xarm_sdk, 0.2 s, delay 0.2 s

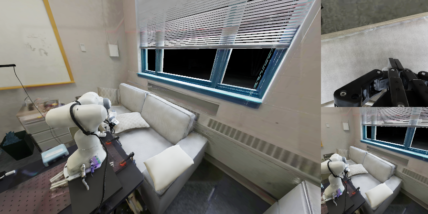R 282 596 51, -18 12 -98, 26 96 7, 0. Camera -26 -617 996, 65 62 -44, 71 -70 4
arm.set_servo_cartesian([282.2, 596.1, 50.7, 175.9, -12.0, 165.5])
arm.set_gripper_position(0)

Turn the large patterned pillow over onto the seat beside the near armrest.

arm.set_servo_cartesian([308.3, 570.4, 52.0, 176.3, -12.0, 168.1])
